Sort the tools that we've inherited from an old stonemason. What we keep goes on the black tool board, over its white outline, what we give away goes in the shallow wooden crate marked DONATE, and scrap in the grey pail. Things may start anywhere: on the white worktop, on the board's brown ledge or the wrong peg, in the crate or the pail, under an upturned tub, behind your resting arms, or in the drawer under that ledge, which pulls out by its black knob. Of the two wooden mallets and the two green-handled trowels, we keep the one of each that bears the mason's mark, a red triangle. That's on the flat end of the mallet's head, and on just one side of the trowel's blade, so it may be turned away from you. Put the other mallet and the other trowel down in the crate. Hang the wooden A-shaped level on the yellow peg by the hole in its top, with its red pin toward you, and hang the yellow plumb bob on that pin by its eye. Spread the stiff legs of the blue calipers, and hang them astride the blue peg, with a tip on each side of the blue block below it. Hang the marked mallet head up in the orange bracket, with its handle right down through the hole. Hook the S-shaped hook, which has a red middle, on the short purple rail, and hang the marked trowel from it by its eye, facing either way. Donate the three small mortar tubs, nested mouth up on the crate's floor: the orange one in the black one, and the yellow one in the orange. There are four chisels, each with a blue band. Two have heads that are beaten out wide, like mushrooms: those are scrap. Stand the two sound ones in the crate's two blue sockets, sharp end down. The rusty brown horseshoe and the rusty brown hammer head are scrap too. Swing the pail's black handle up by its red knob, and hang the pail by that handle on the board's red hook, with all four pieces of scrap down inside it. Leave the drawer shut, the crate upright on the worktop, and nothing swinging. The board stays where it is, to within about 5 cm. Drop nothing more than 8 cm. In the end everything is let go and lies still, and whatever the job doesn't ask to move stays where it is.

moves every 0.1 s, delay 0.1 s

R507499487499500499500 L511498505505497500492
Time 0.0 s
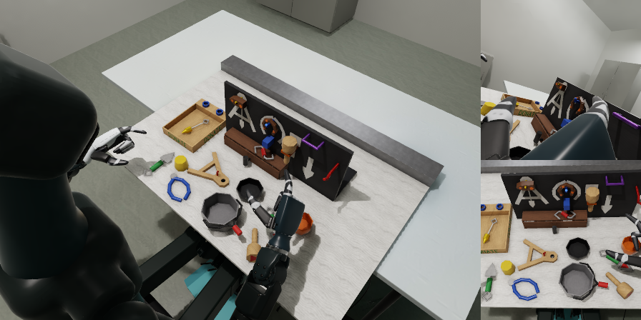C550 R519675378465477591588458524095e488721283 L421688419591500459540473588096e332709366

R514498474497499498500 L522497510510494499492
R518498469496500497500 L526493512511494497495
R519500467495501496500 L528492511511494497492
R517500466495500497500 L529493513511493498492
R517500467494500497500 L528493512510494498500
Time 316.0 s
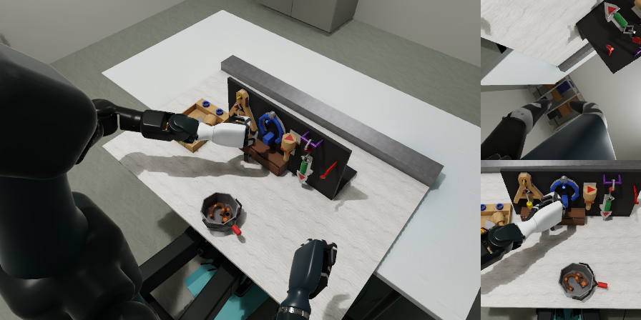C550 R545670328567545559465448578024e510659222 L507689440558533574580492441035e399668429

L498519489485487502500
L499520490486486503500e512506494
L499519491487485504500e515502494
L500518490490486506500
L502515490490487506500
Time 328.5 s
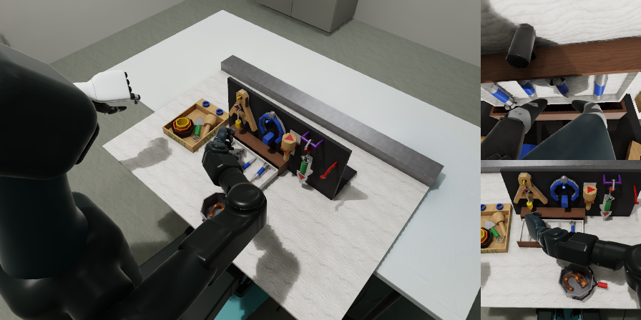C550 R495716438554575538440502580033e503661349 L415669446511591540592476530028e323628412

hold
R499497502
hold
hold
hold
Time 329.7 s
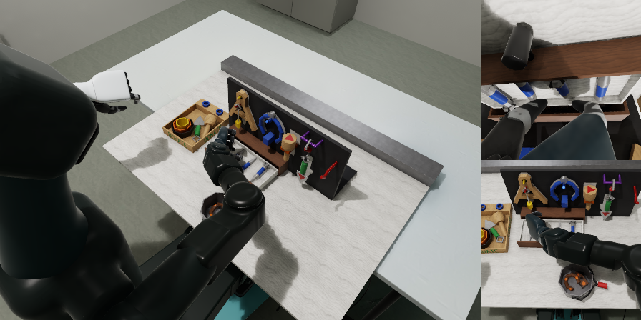C550 R496718439554575538440502580033e502661349 L415669446511591540592476530028e323628412

R501513500
R501511500
R501510500
R501510500
R501509500
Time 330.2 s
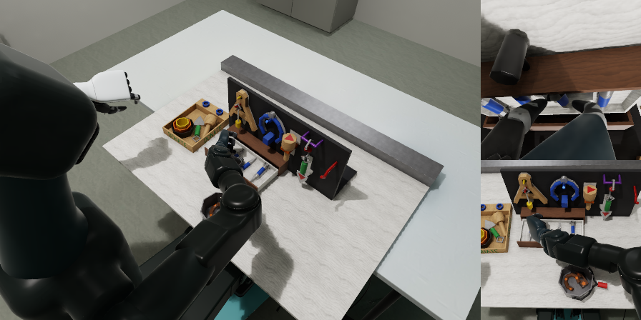C550 R497722439554575538440502580033e500663350 L415669446511591540592476530028e323628412

R501508500
R501506499
R500505499e500498501
R500504498e500498501
R499504498
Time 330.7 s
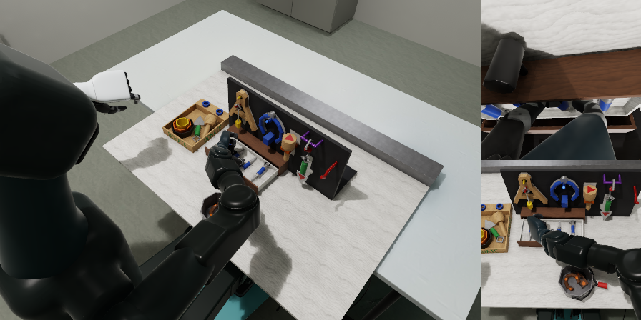C550 R497723440554575539441501580033e499664350 L415669446511591540592476530028e323628412

R499504498
R500504498
R499503498
R499503498
R499503498
R500503498
R500503498
R500503498
R500503498
R501502499
R501501499
R501502499500499501465
R500502499500500501465
R499500500501500501489
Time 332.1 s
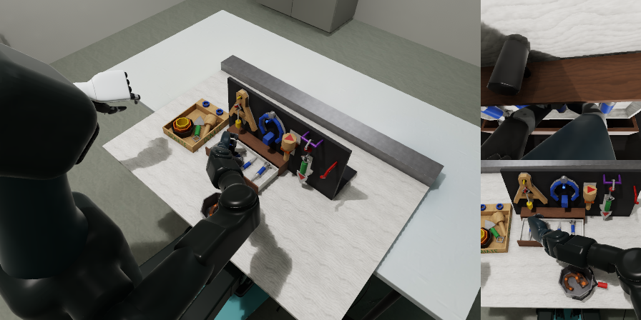C550 R498724440554575538440503580014e499663350 L415669446511591540592476530028e323628412

R499499501501500500492
R500499501501500500492
R499499501500500500492
R500487501
R499476501
R500465502
R503458504
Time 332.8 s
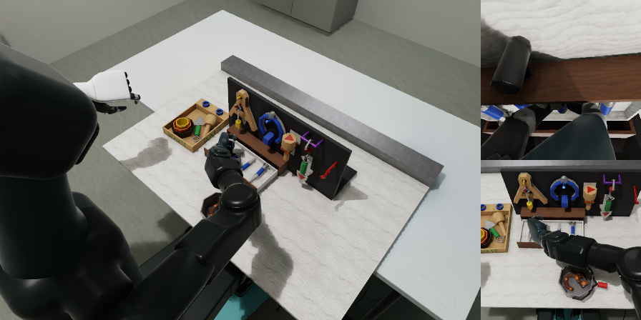C550 R496723438553577536440504580013e500662350 L415669446511591540592476530028e323628412

R505465507504500499492
R506477507504501498492
R506486505503501498492
R505488505
R505490505
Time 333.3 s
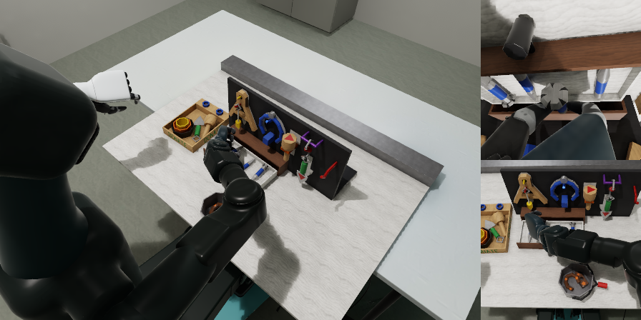C550 R495716438553577537439504579013e502657350 L415669446511591540592476530028e323628412

R505490505
R504491504
R503493503
R502496502
R501498501
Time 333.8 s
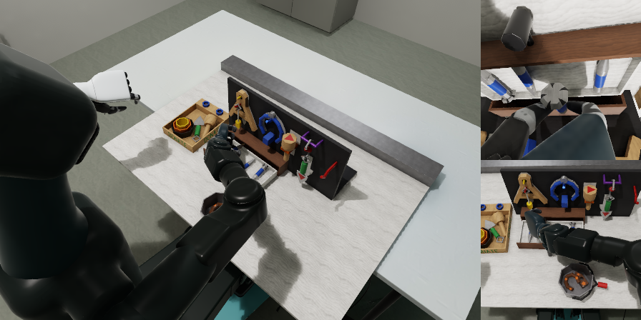C550 R496714439553576538439502580013e503656349 L415669446511591540592476530028e323628412

hold
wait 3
R496497486497496504492
R492493472495491507492
R495492470495491507492
R499491468496492507492
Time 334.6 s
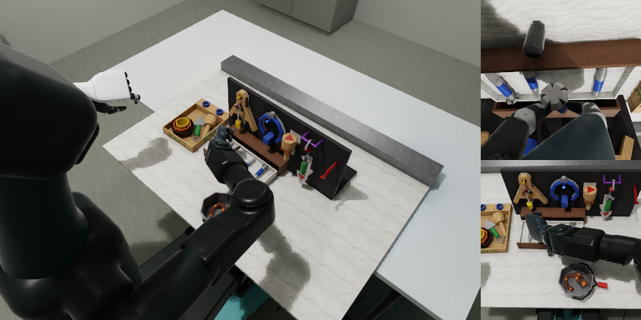C550 R493712434546579539434502575013e508654346 L415669446511591540592476530028e323628412

R496491465496491507492e527478476
R493491462496490507492e526475475
R496488463497492506492
R496487463498493506492
R495489462498492506492
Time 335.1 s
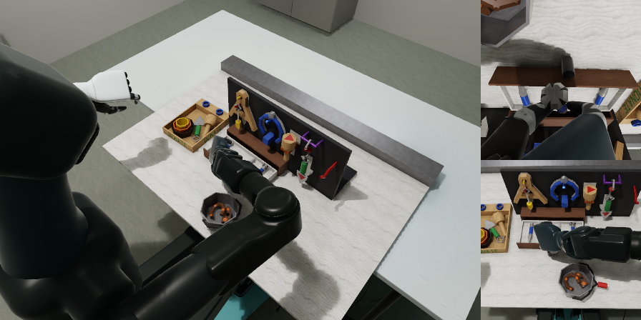C550 R489708418531586540423497564013e519646335 L415669446511591540592476530028e323628412

R494491460497492506492e519481473
R493492460497493506492e517480473
R494490462498493505492
R493490462499493506492
R493494461498494506492
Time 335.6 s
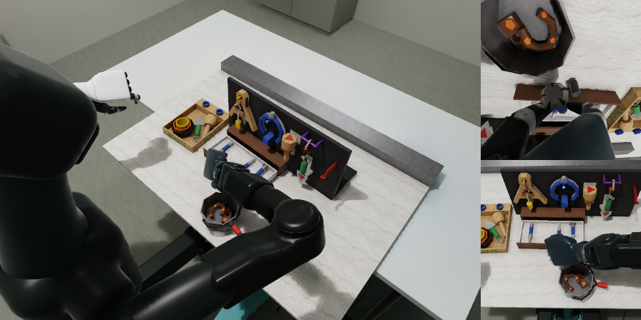C550 R484703400517589541416491553013e527639324 L415669446511591540592476530028e323628412

R494497462498495506492e511488475
R496499475498497504492e506488485
R499505480498499502492
R496506485499499503492
R494510483498498503492
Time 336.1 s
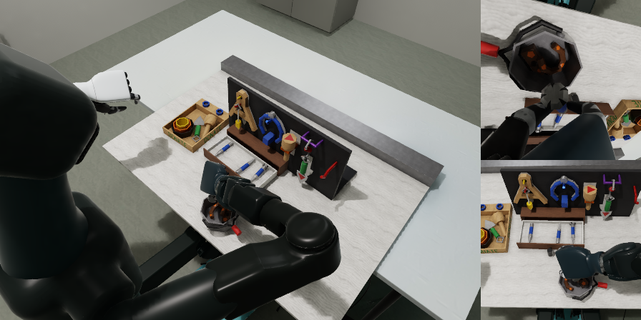C550 R482702388508591541413486548013e531636315 L415669446511591540592476530028e323628412

R497509488498499502492
R498511493
R498511496e499502502
R497513497e499502504
R497511497
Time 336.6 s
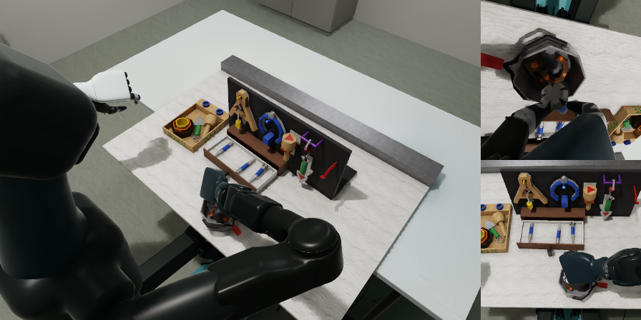C550 R482706385507591540413486548013e532637313 L415669446511591540592476530028e323628412

R496509499
R497510499
R497511498
R497509497
R496505498
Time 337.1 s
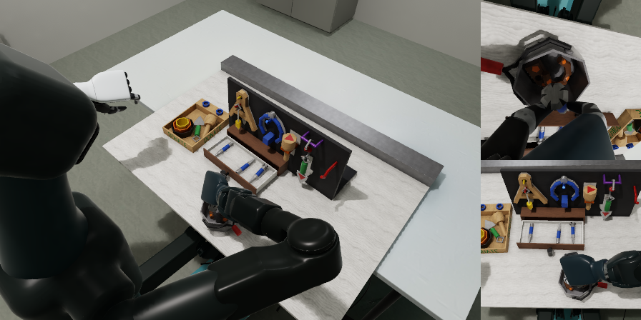C550 R482708385507591540413486548013e532639314 L415669446511591540592476530028e323628412

R496503499
R497503499
R497503498
R497503498
R497502498
R498501499
hold
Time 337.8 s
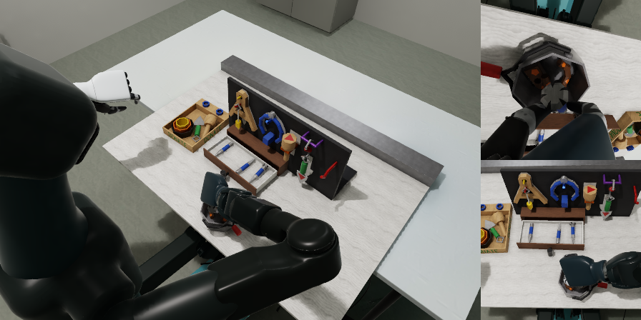C550 R482709385507592540413486548013e532640314 L415669446511591540592476530028e323628412

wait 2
R500507500
R500512500
R500514499
R500510499
R500508500
R500507501
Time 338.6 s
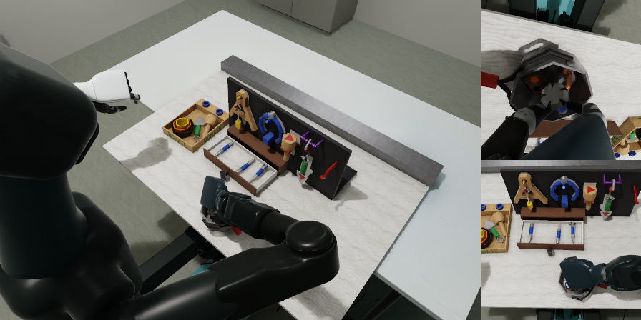C550 R481714384506592539413485547013e532643315 L415669446511591540592476530028e323628412

R500508501
R500507500
R500506500
R500506500
R501504500500500500537
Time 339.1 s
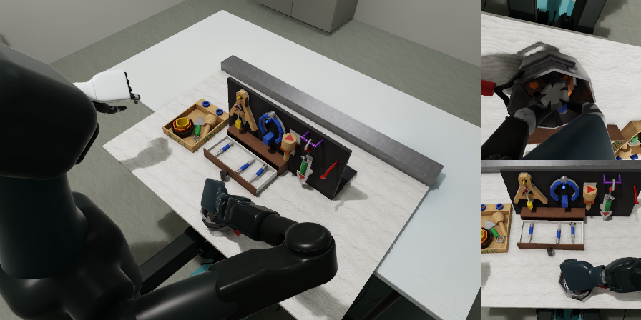C550 R481717384506592539413485547013e532645315 L415669446511591540592476530028e323628412

R501502500500500500537
R501500501500500500525
R501500501500500500506
hold
hold
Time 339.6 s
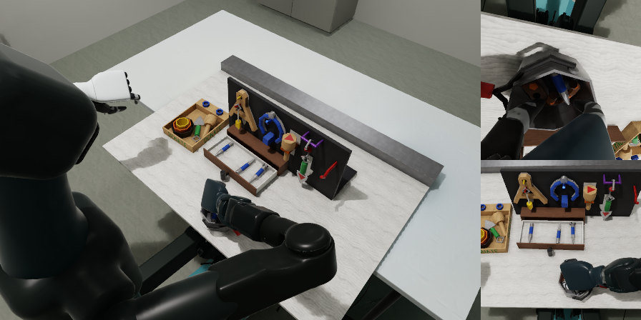C550 R481717384506592539413485548038e532645315 L415669446511591540592476530028e323628412

hold
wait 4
R500492497 L514506497499505497500
R500483495 L527512493497511494500
R500479495 L531514491496512493500
R504477498 L531515492496511493500
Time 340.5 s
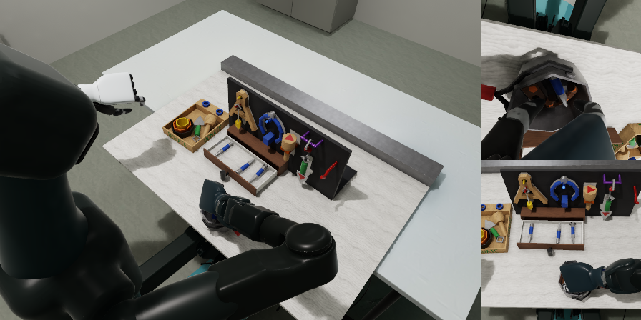C550 R480715383504592538413484547039e532644315 L421671445518591538593472523028e325634414

R504477497 L534514492497512493500
R504477496 L535515491496512494500
R506481496501505502500 L536515491497512494500
R508486495501508506500 L537514491498513494500
R510490494500510507500 L538515490498513495500
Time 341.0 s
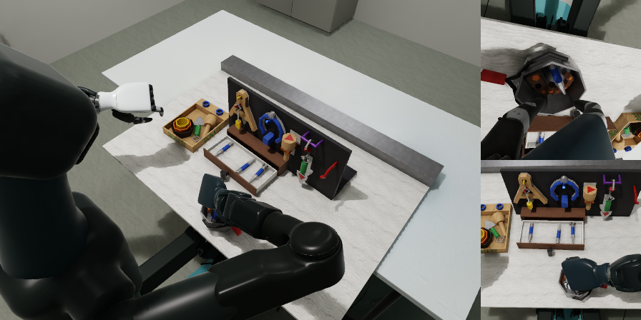C550 R480707381503592539415482549039e533638311 L435678442533590529593464506028e333648421

R508493495500507505500 L527509493498508497500
R508494493500507506500 L527509492499508497505e522509511
R509494491500509508500 L531511491501511497505e526507512
R511493490500511509500 L537514491501512498500
R509495492499508506500 L527508493500509498500
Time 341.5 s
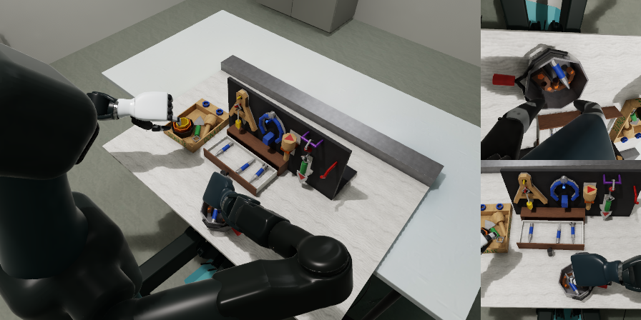C550 R483703379498592539424473559039e535638304 L449685439541589522591460491029e343657426

R510495491499508506500 L528507492501509498500
R511493490499509508500 L531511492503510499500e530499511
R514493488499511509500 L537515489502512500500e538498513
R512495491500508505500 L526508492502509500500
R512495490500508505500 L527506493504508500505
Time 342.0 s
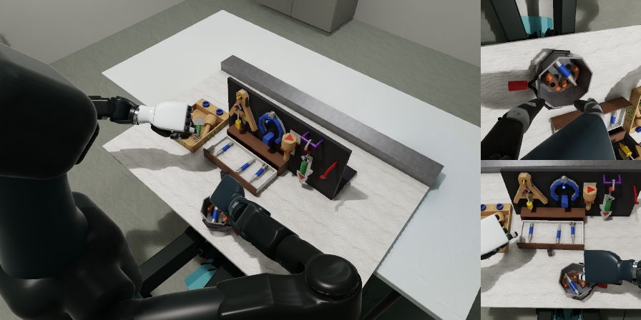C550 R488700375492592537436466569039e537638296 L462692435545588516588459476029e357660431

R513494488499510508500 L532510491506510501505
R516493486499512509500 L538514488505513502500e544494509
R513495490499508505500 L527507490503509501500e532486508
R514495487499508505500 L526506494506508502500
R516493484499511508500e500503470 L531509493508510502500
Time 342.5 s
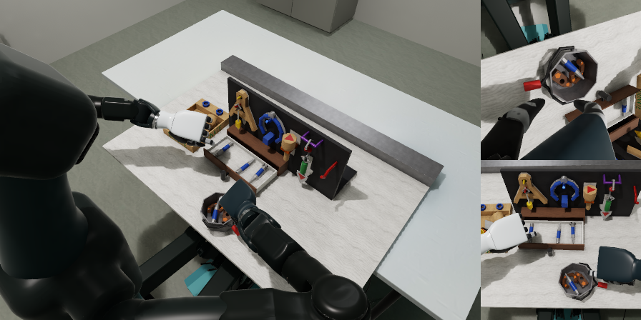C550 R492698370487592537450461577039e538638286 L475697432545588516584464460030e372659434

R518493483499512508500e500503467 L534511490508511502500
R522495479498514509500 L534513487509513504500e546486502
R525494475497515510500 L535513489510513505500e551480500
R521494480499512507500 L529507493510510504500
R523493478499513506500 L528507493511510504500
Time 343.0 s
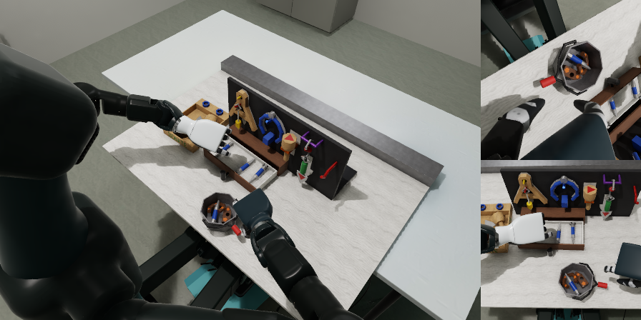C550 R500694362480590538472457586039e537638273 L488704428543588520577476441030e390656434

R525491474498515509500 L529512492512511505500
R522492480499512506500 L522510494509508504500e536484493
R524492478499512505500 L519508491508508504500e534481492
R525491475498514508500 L517510496511508505500
R523492478499513506500 L515507499509506504500
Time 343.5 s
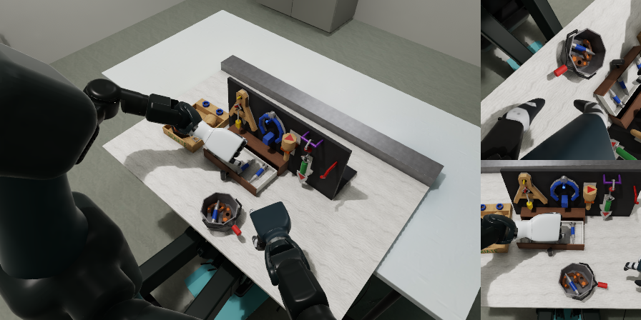C550 R509691353476588540494457590039e534635259 L498710427539587529570492429030e405651431

R525491477499513505500 L512511496505504502500
R526490474499515507500 L509517500503503502500e521497491
R524492477499513506500 L506517501502502502500e519496492
R525491476500513506500 L503509500502502501500
R526490473500515507500 L503499499
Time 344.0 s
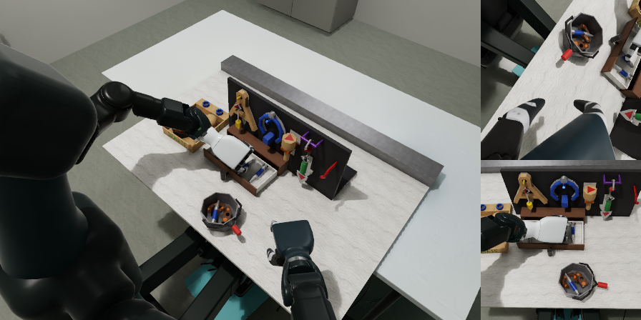C550 R519687343474586544517460590039e528631246 L501717427537587533566500425030e414650428

R524492476500513505500 L503497499
R524492475500513506500 L502497499e507489497
R524490473501514508500 L502497499e508487497
R522492476500513506500 L501498499
R520493478501512505500 L502498498
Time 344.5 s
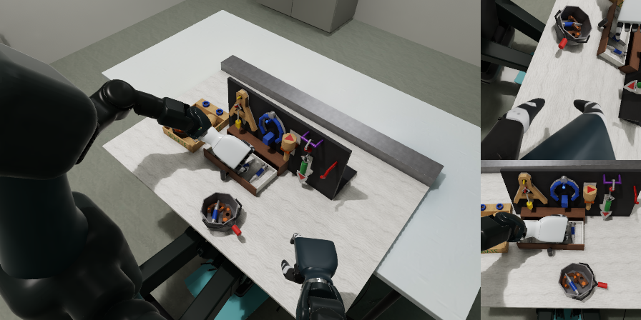C550 R529683333473582550540462584039e522628237 L502716427538587533566500425030e416648427

R516495481501510505500
R515496481501509505500
R512496485501508504500 Le506491497
R509497488501506502500 Le507491497
R507497490501505502500
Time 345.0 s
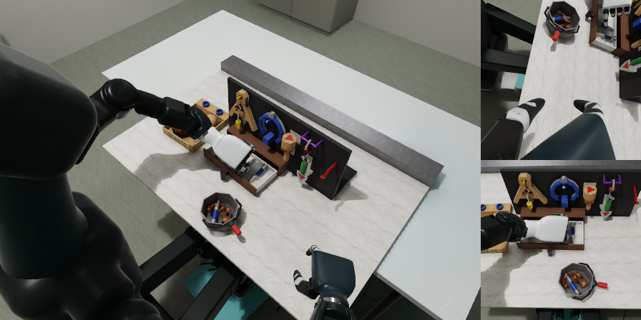C550 R535680326474579555553464577039e517626231 L502716427538586532566499425030e417646426

R506497491501504503500
R506498492501504502500
R506498492500504502500
R506498492500504503500
R506498492500504502500
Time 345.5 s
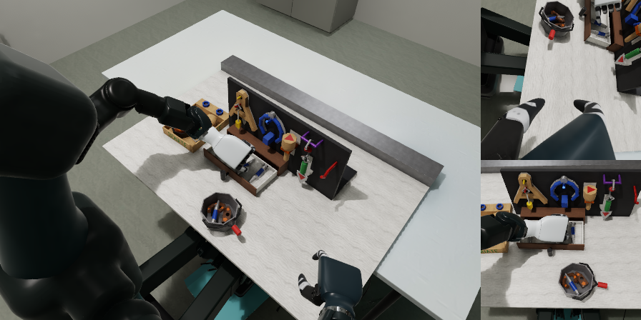C550 R538679323474577558559465573039e515625229 L502716427538586533566500425031e418645426

R504499494500503501500 Le505494498
R501501496 Le504495498
R500501497
hold
hold
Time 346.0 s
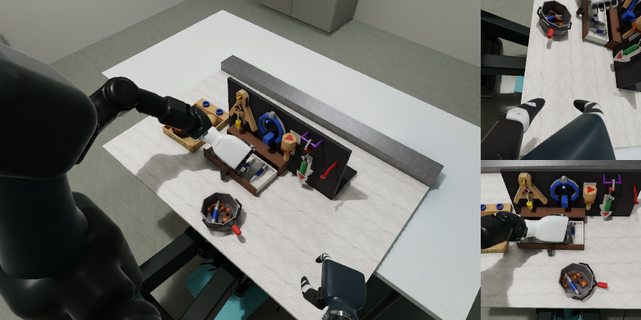C550 R539678322475577559561465571039e514625228 L502716427538586533566500425031e419644425

hold
hold
hold
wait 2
L501508501
L502516503
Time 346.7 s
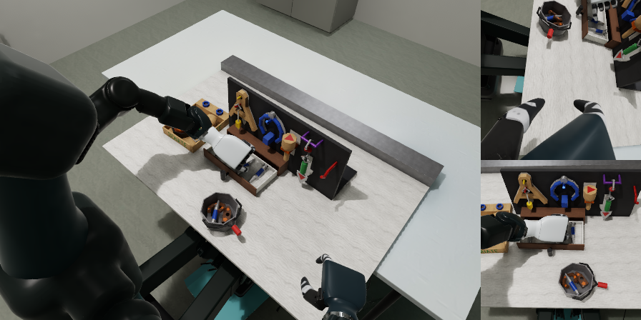C550 R539678321475577559562465571039e513624228 L503716427538586533566499425031e420644425

L502519503
L500520503
L500514501
L501509501
L500506501
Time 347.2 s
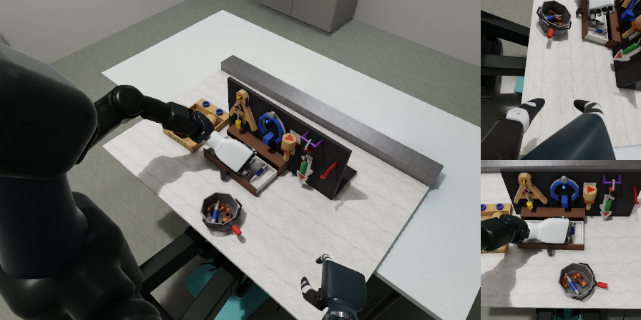C550 R539678321475577559562465571039e513624228 L504721427539586532566499425031e422649424

L499504501
L498503501501500501466
L498503501501500501466
L498503501501500501488
L498503501501500501490
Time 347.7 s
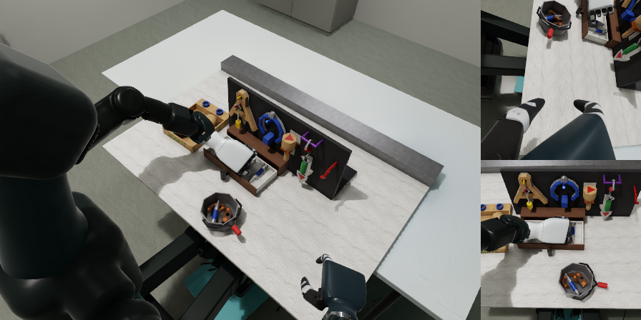C550 R539678321475577559562465571039e513624228 L504722427539586532566499424013e422650423

L499502501500500500490
L499502501500500500490
L499490500
L499479500
L500469499
L502462503
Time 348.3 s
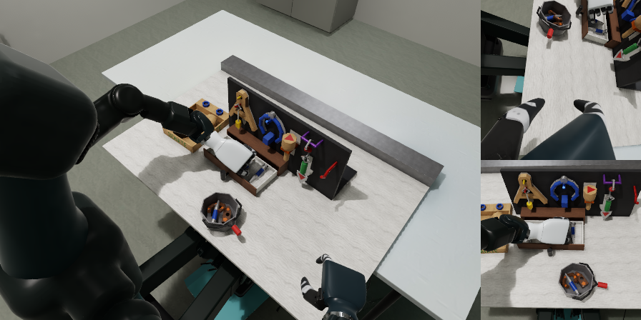C550 R539678321475577559562465571039e513624228 L503720427538587532565500424013e422647424

L503472502e500476500
L503484503e502485499
L502494502
L502496500
L502495499
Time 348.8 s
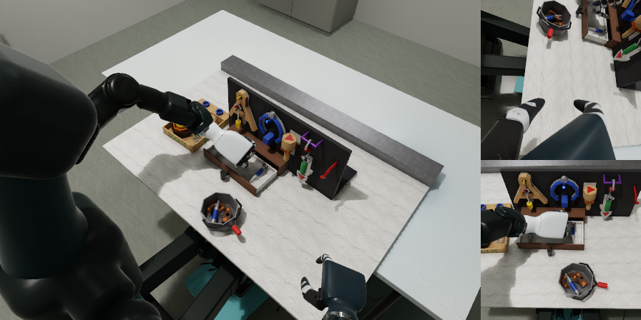C550 R539678321475577559562465571039e513624228 L503713428537587533566501425013e421640425

L502495499
L502496500
L501498500
hold
hold
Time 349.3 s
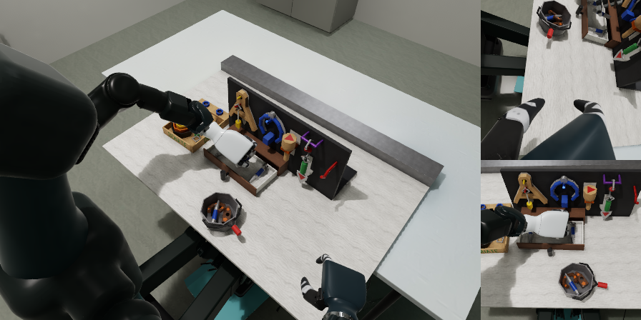C550 R539678321475577559562465571039e513624228 L504712428538586533566500424013e421639425

hold
L506485499508507494490
L512471498517514488490
L515461498521516484490
L516457500520515482490
L514455503518512479490
L514452506517508477490
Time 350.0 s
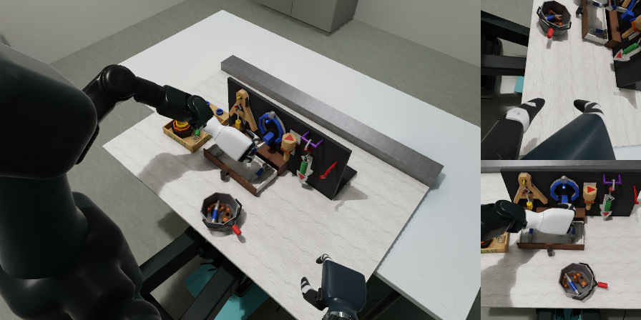C550 R539678321475577559562465571039e513624228 L510696426566563542547509412013e419634425

L508454513507498475490e475508514
L504457517497491474490e469521517
L497468524485485477490
L492482526480483483490
L491488526478482487490
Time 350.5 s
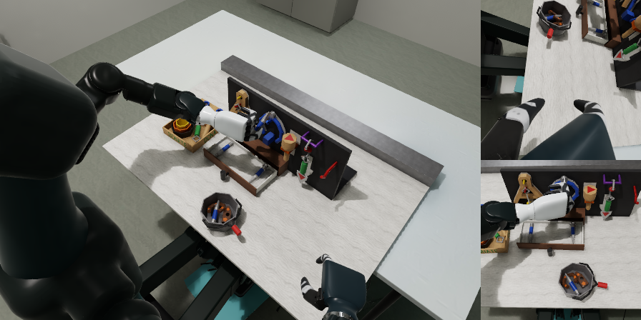C550 R539678321475577559562465571039e513624228 L514675433580532551556489418013e410637430

L491489524477482488490e477532508
L491489523475483489490e478534506
L490492524473483490490
L490493525473483491490
L491493523474485491490
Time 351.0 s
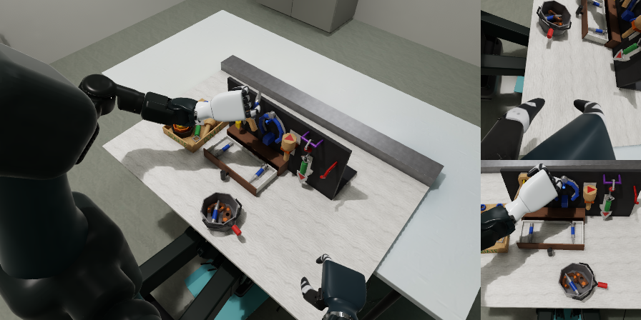C550 R539678321475577559562465571039e513624228 L510668444570540559570449451013e402649432

L492491523474486490490e491530498
L492492525474486491490e493532497
L491497526472486491490
L493499523471487492490
L493497523472488491490
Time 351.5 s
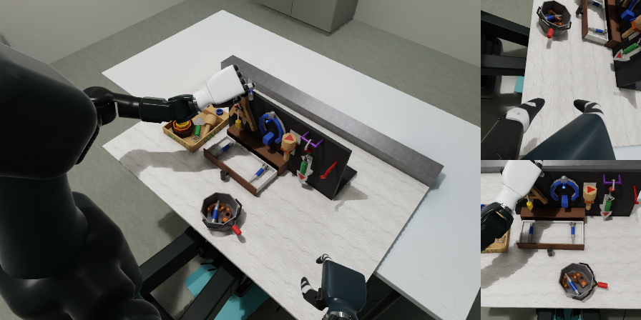C550 R539678321475577559562465571039e513624228 L506663457564556553567426498013e399659432

L492493524473489490490e503523493
L490495526473489491490e504526492
L488500528471489490490
L486502529470490490490
L485501529472490490490
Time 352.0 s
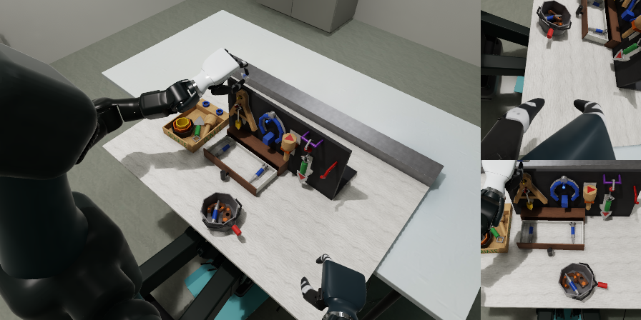C550 R539678321475577559562465571039e513624228 L503660468566567534551427546013e401666429

L483500531473490489490e508516492
L482502530472490488490e510518491
L481508527471491487490
L480511527471492487490
L476512526472493487490
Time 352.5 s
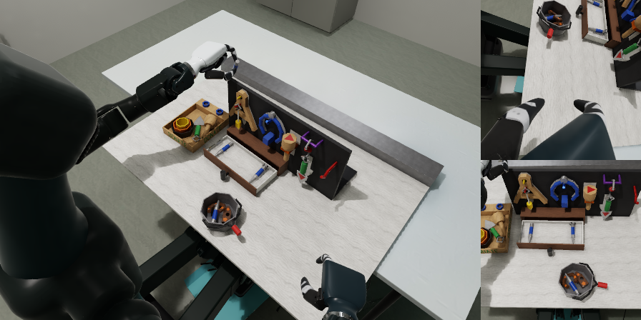C550 R539678321475577559562465571039e513624228 L495660481576564513528450582013e404671427

L473513524472493486490e502514493
L471526520474493486490e500525489
L471539516474493486490
L479558507479493492490
L486566501486492497490
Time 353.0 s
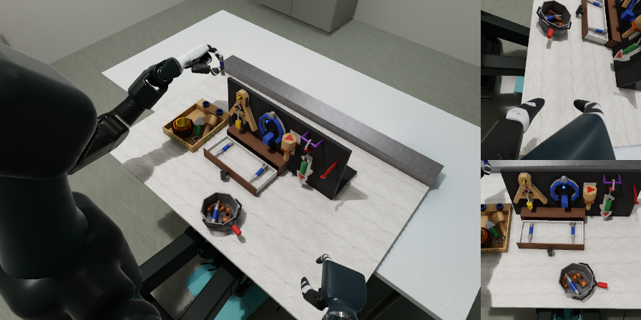C550 R539678321475577559562465571040e513624228 L483668491589546497511485598013e404678423

L494566495491492500490e509537473
L496566493493492502490e513535471
L498554491495494502490
L499544492497495503490
L498535496498497502490
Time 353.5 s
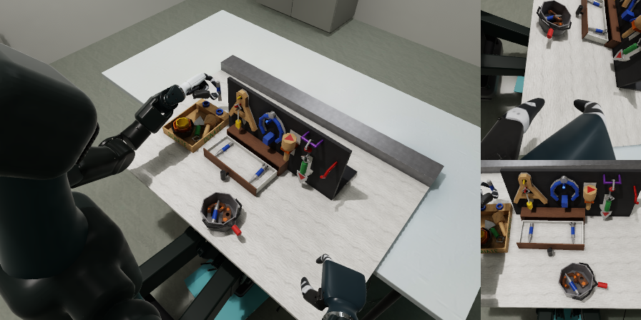C550 R539678321475577559562465571040e513624228 L480694489588547503498497600013e406692414

L499531498e509512485
L499519499e508508489
L500512497
L500505497
L500503499
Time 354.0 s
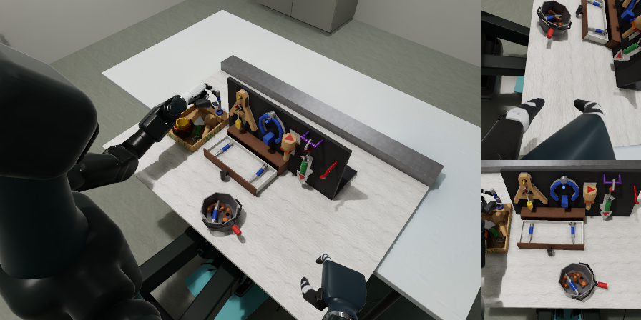C550 R539678321475577559562465571040e513624228 L480703490588548505495498600013e409695410

L499503499
L499502499
L499502499
hold
hold
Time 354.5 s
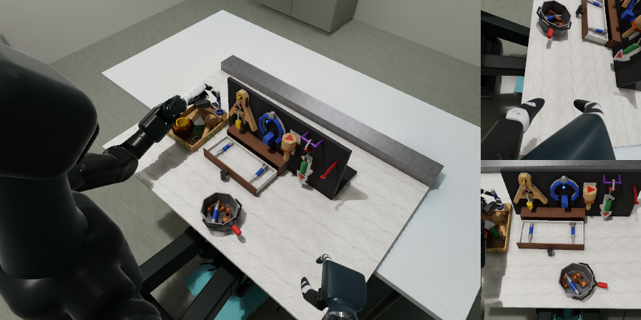C550 R539678321475577559562465571040e513624228 L480703489588548505495498600013e408695409

hold
L501500500501500501490
L502499500501500502490
L502499500500500503490
L501500500e511499495
L501501503e512499494
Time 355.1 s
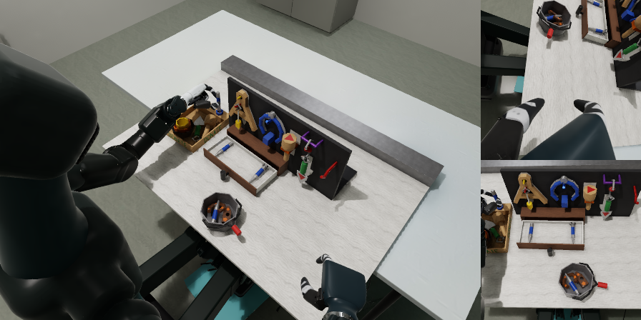C550 R539678321475577559562465571040e513624228 L479704489586551506495497600013e409695409

L504502503
L503505505
L501505506
L500503507
L500503508e508495500
